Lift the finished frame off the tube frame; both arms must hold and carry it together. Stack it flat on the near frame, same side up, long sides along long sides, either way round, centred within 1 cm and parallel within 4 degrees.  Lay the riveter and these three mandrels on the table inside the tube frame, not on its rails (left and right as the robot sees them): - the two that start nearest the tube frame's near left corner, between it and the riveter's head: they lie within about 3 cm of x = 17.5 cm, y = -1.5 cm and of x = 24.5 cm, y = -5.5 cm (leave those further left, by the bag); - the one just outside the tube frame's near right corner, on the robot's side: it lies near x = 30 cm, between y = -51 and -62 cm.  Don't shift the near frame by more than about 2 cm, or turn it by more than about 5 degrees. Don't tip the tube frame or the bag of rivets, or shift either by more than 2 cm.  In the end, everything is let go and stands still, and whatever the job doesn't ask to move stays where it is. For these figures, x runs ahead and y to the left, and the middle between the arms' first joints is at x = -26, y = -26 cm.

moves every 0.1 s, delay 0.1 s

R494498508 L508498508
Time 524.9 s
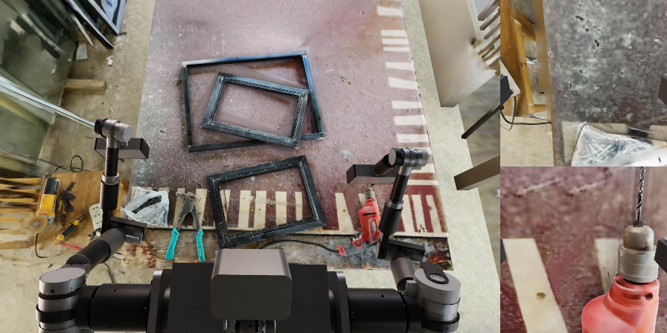C572 R609783328502600501600498500082e620770268 L396781344498600500600502503082e392764278

R488497516 L514494517502501500500
R478494530501502500500 L528491532504503499500
R470493541501504500500 L538490541504504499500
R465493546502504501500 L542490545505505499500
R464494547502504501500 L542492546506505499500
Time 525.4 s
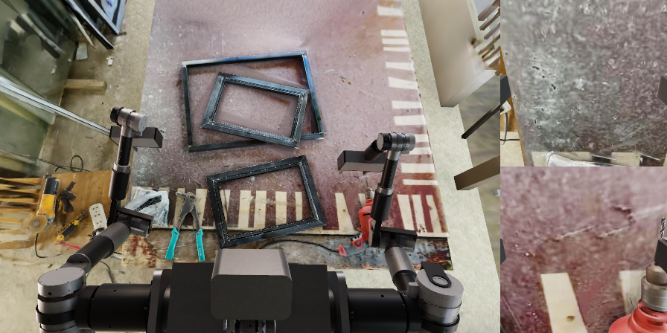C572 R600781342503600502600498496082e613766278 L410780358499600505600501499082e399760286

R464496546502504500493 L542494545507505498493
R463498547502504500493 L543496546507506498493
R463500546501504501491 L542499546507506499491
R464501546501505501492 L542501545507506499493
R465503545501504500490 L541502545506506499491
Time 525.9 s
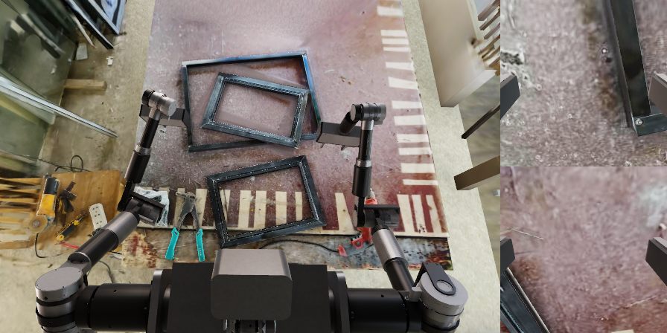C572 R582780366503600504599498487071e598756294 L433780383503598517599499489071e409751297

R463504545502504500492 L541503545506506499492
R463504545502504500493 L542503545506505499492
R464504545501503500494 L541503545505504499494e513467524
R467504540 L538502542503503499500e514460527
R469503537 L535501540
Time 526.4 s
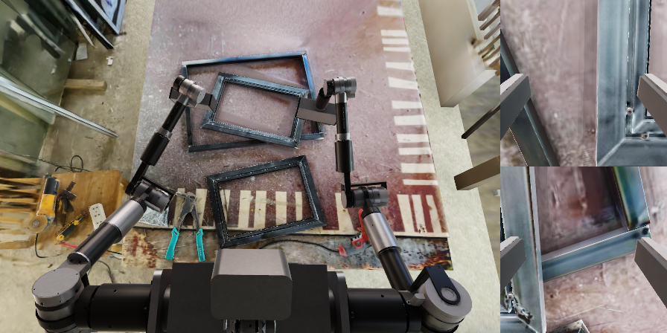C572 R564783390504600507598498479060e586741306 L456785407507596526598498480059e418738308

R477501527 L527499530
R484499516 L518496519
R491501508 L507496509e502483508
R496500502 L500495503e495495504
R498499500 L498495503
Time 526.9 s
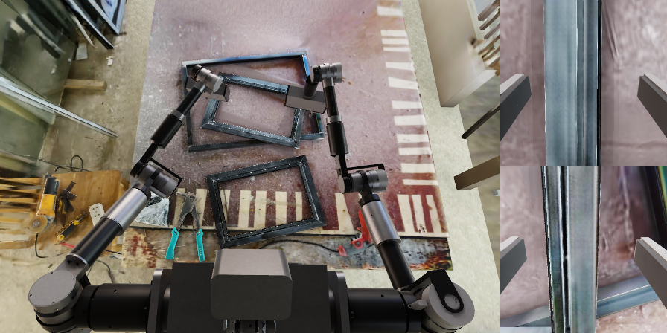C572 R556784401504600507598498479059e580728314 L467787418508596526598497480059e426722316

R498500500 L499496502
R497501500 L499496501
R497501500 L499496501
L500498501
hold
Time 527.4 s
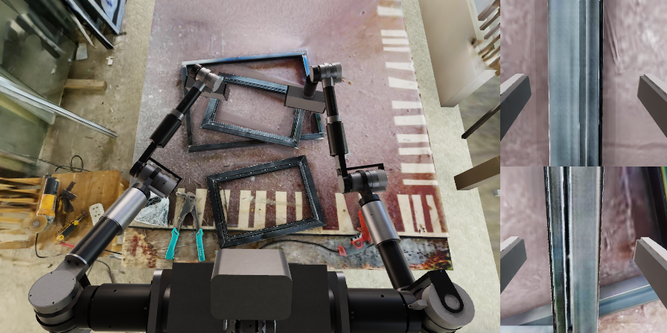C572 R556784401504600507598498480059e580727314 L467786419508596527598498479059e425722317

hold
hold
R499509501 L499508502
R499517502 L499516504
R499521502 L499521504
R499523502 L500522505
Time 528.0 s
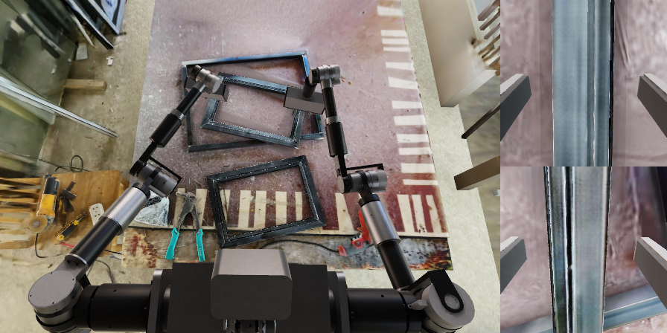C572 R556789402504600507598498480059e580728314 L466790420507596527598498480059e426721317

R499518501 L500518504e499493503
R499511501 L499511502e496495503
R500506500500501500460 L498505502501501501460e497500501
R500502499500501500460 L499501500501501500460
R500500500500500500460 L499501499500500500461
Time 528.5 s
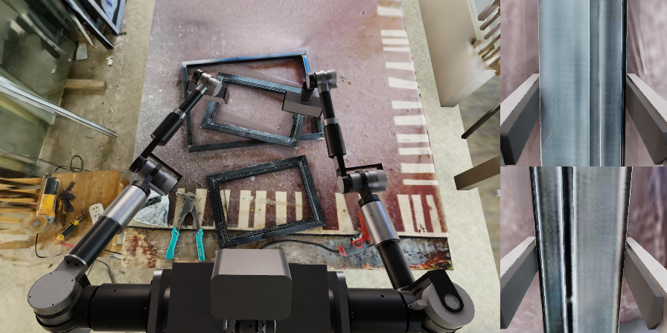C572 R555796402503600507598498479041e580728313 L466797421508596527598498479040e426717318

R500500500500500500460 L500500500500500500461
R500500500500500500460 L501499501500500500461
R500494500 L500494500
R500488499 L500488499
R500483497 L501483497
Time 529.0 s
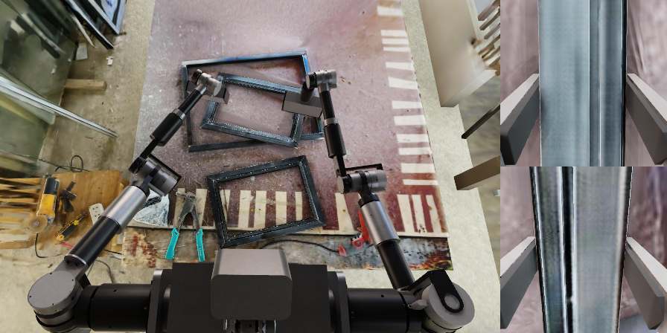C572 R555794402503600506598498479041e580728313 L466796421508596527598498479041e426718318

R500480495 L501480494
R500483493 L501483493
R501488492 L500488493
R501493496 L501494496e491501501
L501498499e493497502
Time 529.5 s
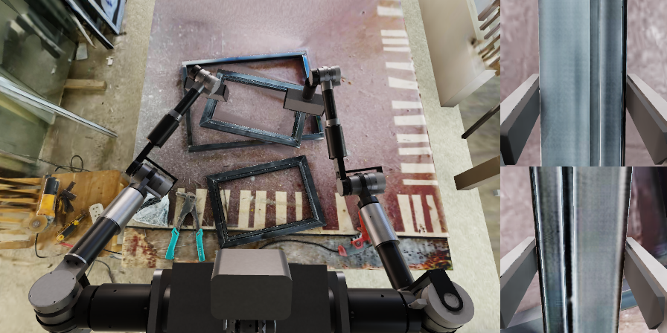C572 R555786399503600506598498479041e580730312 L466787418508596527598498479041e422722317

hold
hold
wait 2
R501500490500499500490 L501500486500499500490
R503501480500498500490 L501500472500498500490
R505503466501495500490 L503502450501495500490
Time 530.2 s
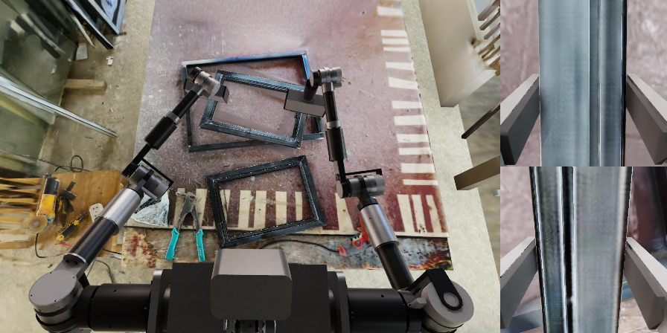C572 R556785396503600507598498480041e581734309 L466786414507596528598498480041e418727315

R508504457501492500490 L502504433501492500490
R508505455501490501490 L505504425501491500490
R508505457501490501490 L505503423501490500490e487544463
R508506459501489500490 L505505422501489500490e492540462
R507503460501488500490 L506502421501489500490
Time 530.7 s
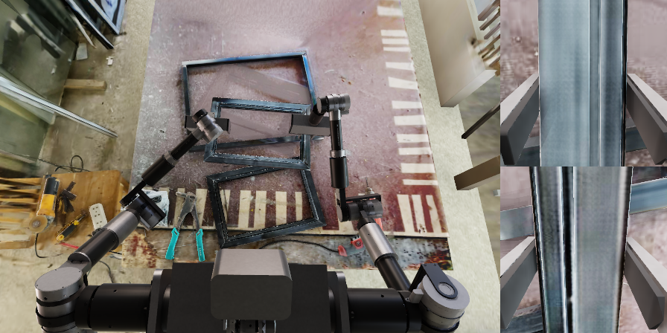C572 R559786375501600510600500496041e586753295 L468786378502595531600500496041e411752297

R506503460501489500490 L507505421500489500490
R505503459501489500490 L509504422501489500490
R504503457501489500490 L510503422501490500490
R504503457501490500490 L511503424500491499490
R504502452501492500490 L510502426500493500490e523524449
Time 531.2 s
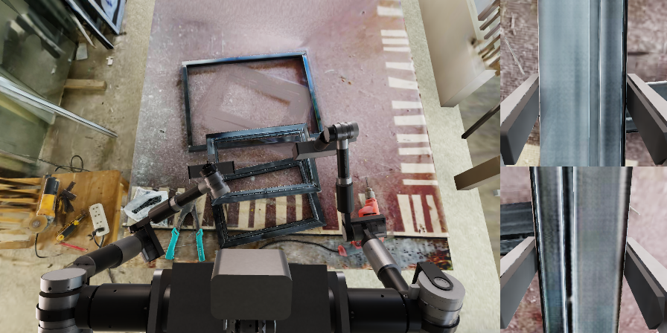C572 R562787352498599512599500517041e592766280 L472786337494594532598500517041e415768275

R505502450501494500490 L509502430500494500490e524522446
R505506449500496500490 L509506438500497499490
R505509450 L507510445
R503515466 L504515465e519513434
R502520483 L504520479
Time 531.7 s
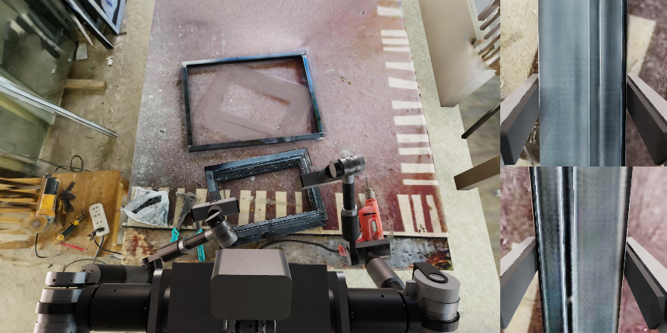C572 R564789327497599512597500524041e597774262 L476789306491594533597501524041e424777249

R501515492 L501516491
R501511496e508502494 L500511497
R500505499500500500516e506501499 L500505499500500500517e504501487
R501502500500500500516 L500501499500500500517e507500489
R500500500500500500511 L501501499499500500510
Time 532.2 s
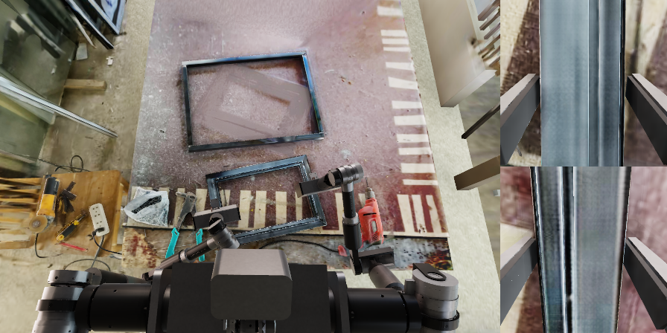C572 R565795324497599512597500524052e601777256 L476794302491594533597501524052e425779238

R501500500
hold
hold
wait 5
R500488500 L500488500
R500477501 L499477500
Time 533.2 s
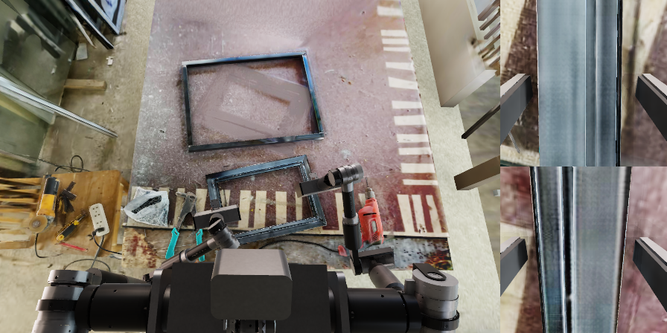C572 R565794324497599512597500524058e601776257 L476794302491594532597501524057e428779237

R501478515499492499494 L490478498493503499500
R503483528498485499494 L482482494485508500500e572480462
R506490544498475498484 L473493487472510501491e546483506
R504497530499483498485 L483499491481506500491
R504498508500498499495 L495497503
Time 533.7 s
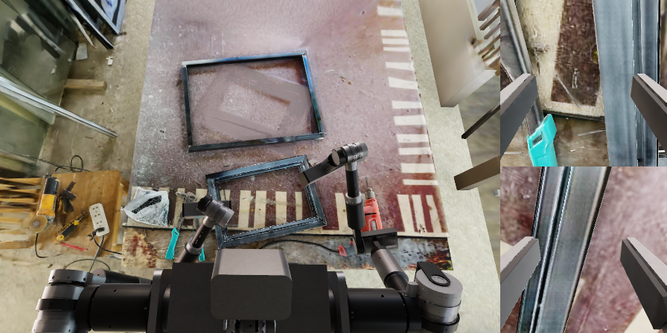C572 R566786336497600508588499548042e602771272 L468786298492599507599507510051e446773235

hold
hold
hold
R501501510499496499500 L490500496492506499500
R502501520499491499500 L481500493484512499500
R504500533498481499489 L469499492480514498493
